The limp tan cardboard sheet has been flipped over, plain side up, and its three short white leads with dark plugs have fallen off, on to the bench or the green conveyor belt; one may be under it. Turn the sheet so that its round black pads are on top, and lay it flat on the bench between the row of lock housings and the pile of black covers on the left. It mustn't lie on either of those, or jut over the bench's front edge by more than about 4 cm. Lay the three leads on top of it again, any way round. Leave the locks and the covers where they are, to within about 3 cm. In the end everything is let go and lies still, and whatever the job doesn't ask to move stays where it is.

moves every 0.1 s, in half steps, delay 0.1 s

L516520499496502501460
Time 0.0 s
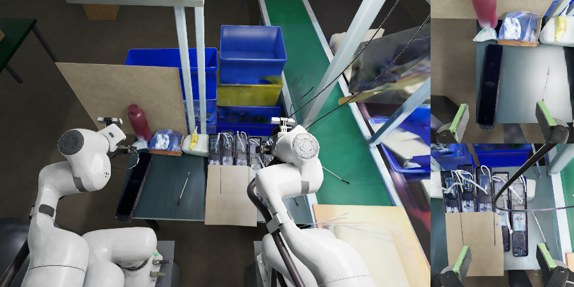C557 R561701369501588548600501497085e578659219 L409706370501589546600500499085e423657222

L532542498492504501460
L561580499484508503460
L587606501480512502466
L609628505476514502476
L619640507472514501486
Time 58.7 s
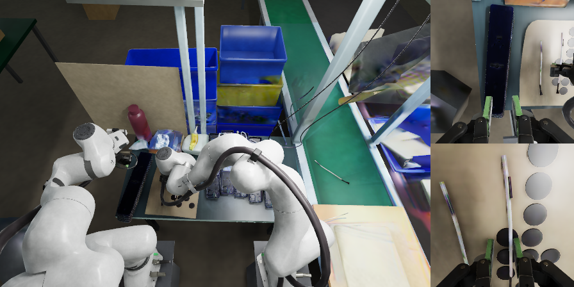C557 R450799370500600500600500496026e537664333 L399737371500598518600500496026e424639248

R504500497
R506500497
R504500497
hold
hold
hold
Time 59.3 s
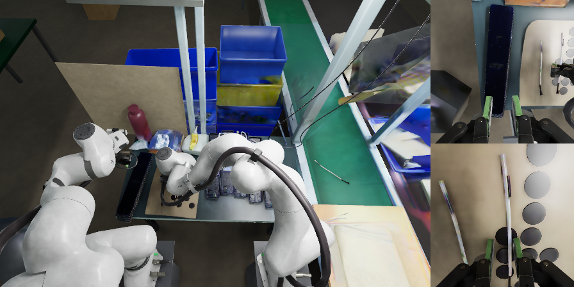C557 R450798370500600500600500496026e538663332 L399737371500598518600500496026e424639248

R502468500
R502436500
R526392497500498498500
R552362493502496498500
R601368486502490498500
R643386479504486497500
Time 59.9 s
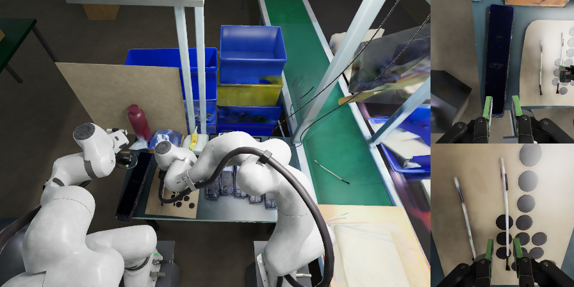C557 R453782370499600499600501498026e544654325 L399737371500598518600500496026e424639248

R674408473504482497500
R688420471504482497500
R688424471506482497500
R684422472508480499500
R680418472510480500500
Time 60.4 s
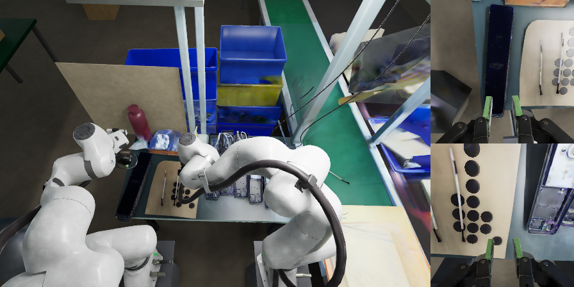C557 R480768365500600495600500508026e558639307 L399737371500598518600500496026e424639248

R678416475510480500500
R680412474510480498500
R679410477510480498500
R674412475510480498500
R668414472508480501500
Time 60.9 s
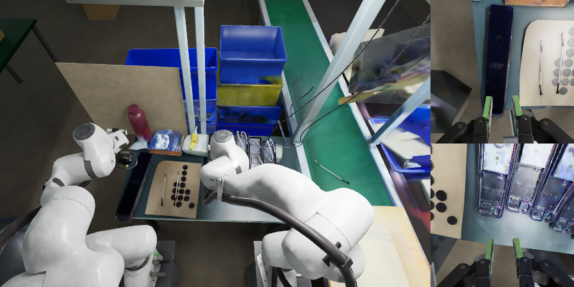C557 R517754361501600497598500520026e566634270 L399737371500598518600500496026e424639248

R667424469506478501500
R667434467506478501500
R669450468506478501500
R676462471506478499500
R683476476506478497500
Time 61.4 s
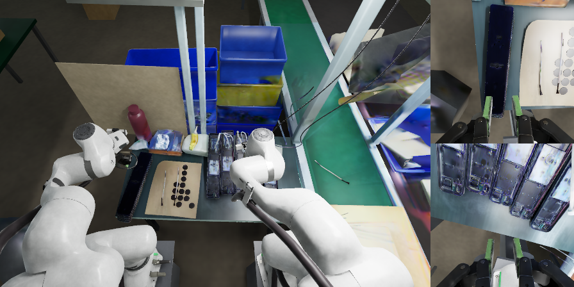C557 R548744355499600498595502532026e573639246 L399737371500598518600500496026e424639248

R685484480506478497500
R688490481505480495500
R688492485503480495500
R688498495503480495500
R688504507503480495500
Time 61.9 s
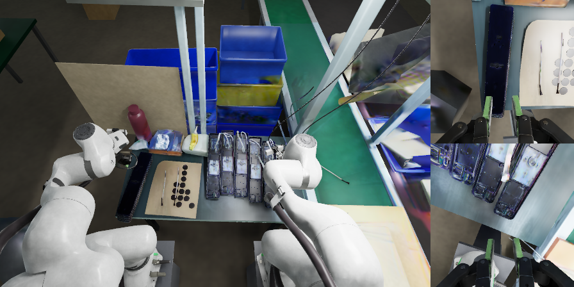C557 R582744350498600500590502544026e574645236 L399737371500598518600500496026e424639248

R688514528501480496500
R690524550501480494500
R689534570499480494500
R692542586497480492500
R696552595494480491500
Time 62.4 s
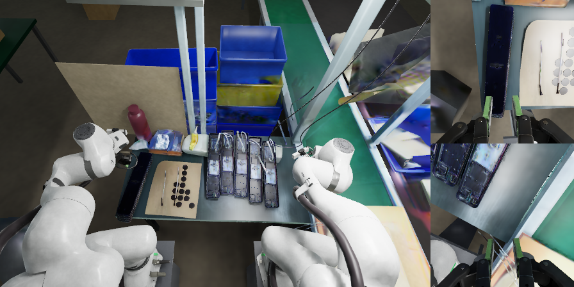C557 R608747353496600504584501554026e575641244 L399737371500598518600500496026e424639248

R699558601492480489500
R696568608490480490512
R688574613490478490512
R680582625492478491509
R677588629492478489500
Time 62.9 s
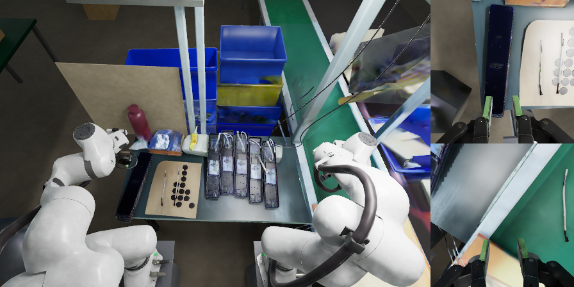C557 R637756367496600504577501563038e585633276 L399737371500598518600500496026e424639248

R669598627492480489500
R659606620492480487500
R629616597492484489500
R600624574494488489500
R570624551494490491500
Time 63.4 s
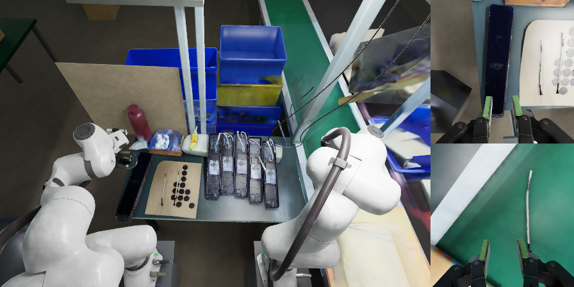C557 R660774384497600502571501571038e592641313 L399737371500598518600500496026e424639248

R549618534497494492500
R537582528499496494500
R531548525499496494500
R529520525501496494500
R527506526503496493500
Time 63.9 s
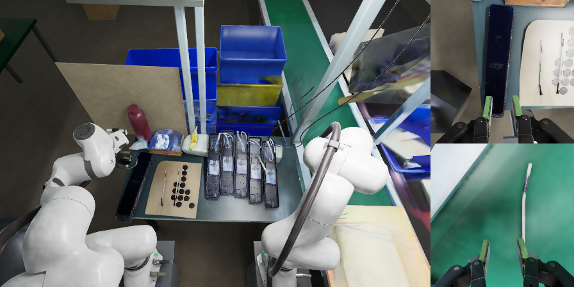C557 R663788386498600499569502572038e596648326 L399737371500598518600500496026e424639248

R524504522503498493500
R522506521
R519508515
R514510510
R509508505
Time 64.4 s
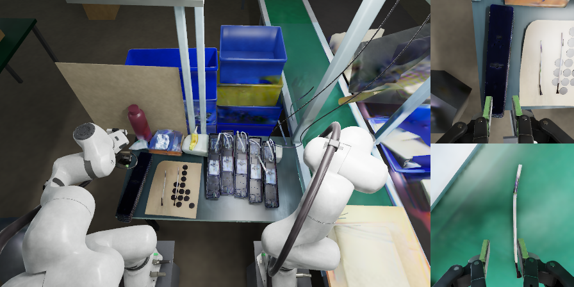C557 R665788388500600501569500573038e596649327 L399737371500598518600500496026e424639248

R504504501
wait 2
R500496498
R498496498
R497496496
R497496496
R497496496
R497496496
R497496496
R498496498
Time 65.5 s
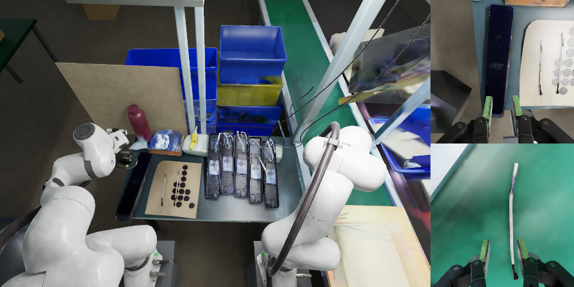C557 R666789389501600500568499573038e597651328 L399737371500598518600500496026e424639248

R498496498
R498496498
R498498498
R497498496
R497500496
R497500496
R497500496
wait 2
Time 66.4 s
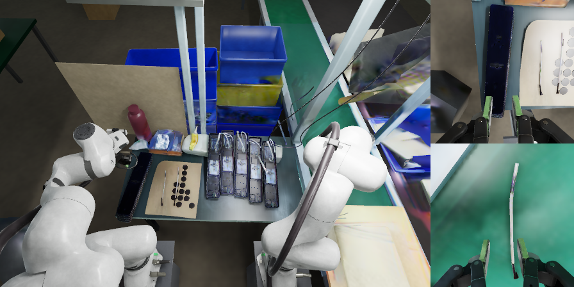C557 R666789389501600500568499573038e597650328 L399737371500598518600500496026e424639248

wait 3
R503504504
R505510505
R510514508500502502500
R510514510
R511518514500504502500
R511522518
R514526524
R512524522498504500500
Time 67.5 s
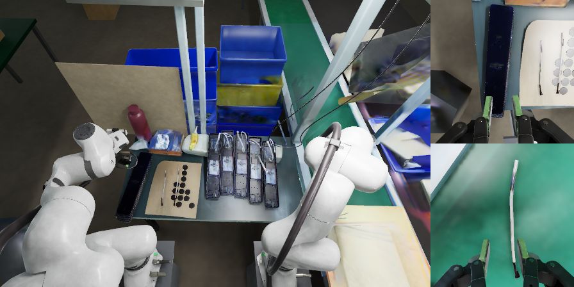C557 R667789388500600500569500572038e597650328 L399737371500598518600500496026e424639248

R514526524
R515528526
R517530525500504502500
R514528524
R512528520
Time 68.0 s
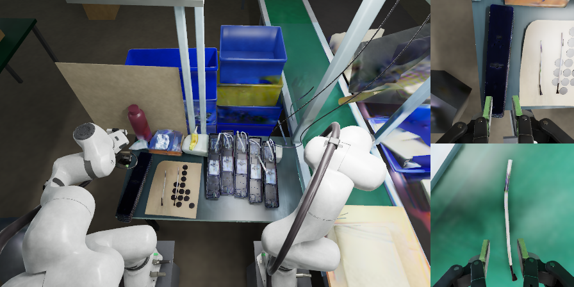C557 R668791390501600500571500571038e598652330 L399737371500598518600500496026e424639248

R509526519
R505528519
R505528519
R505528519
R507528519
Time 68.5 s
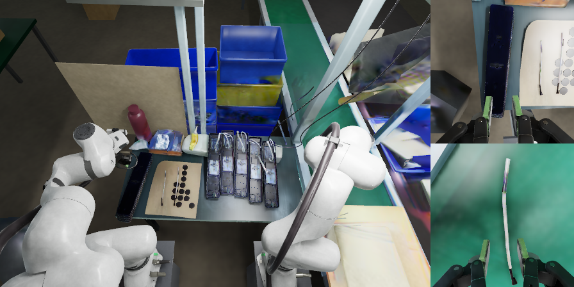C557 R668793390500600499571500570038e599653331 L399737371500598518600500496026e424639248

R509530519
R509530519
R509530519
R509530519
R509530519
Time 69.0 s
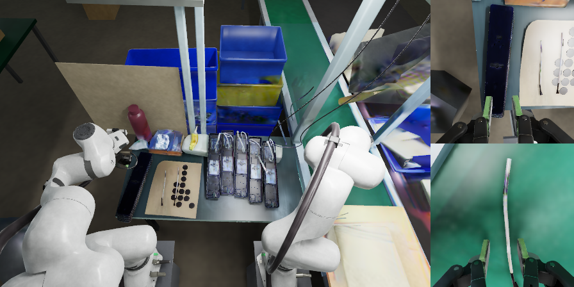C557 R668795390500600499571501570038e600655332 L399737371500598518600500496026e424639248

R511530518
R512530520
R512530520
R512532520
R511532518
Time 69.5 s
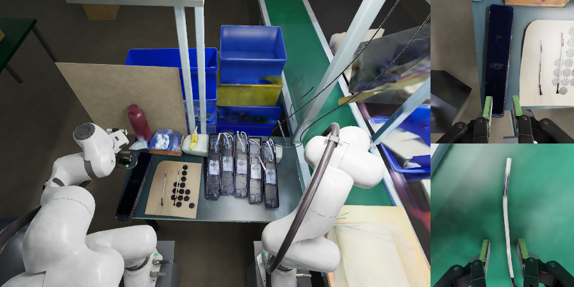C557 R668797390500600499572501570038e600656333 L399737371500598518600500496026e424639248

R511532518
R511532518
R509536517
R500500500500500500500
hold
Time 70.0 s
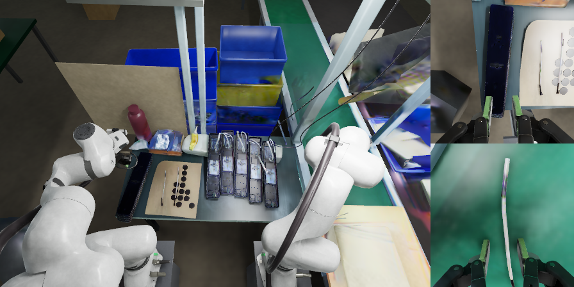C557 R668798390500600499572501569038e601656333 L399737371500598518600500496026e424639248

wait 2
R498500500500500500462
R498500500500500500462
R496502501500500500466
R496502501500500502475
R496504501500500502485
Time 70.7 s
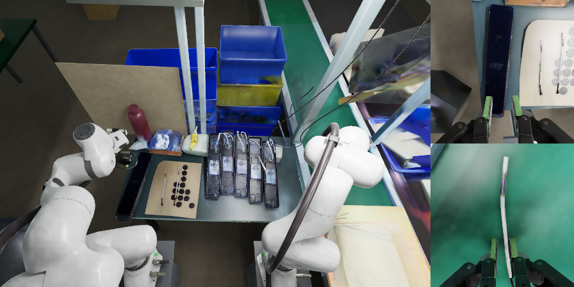C557 R669797390500600499572501569005e600656333 L399737371500598518600500496026e424639248

R498504500500500502495
R498504500500500502495
R498504500500500502495
R498504500
R498504498
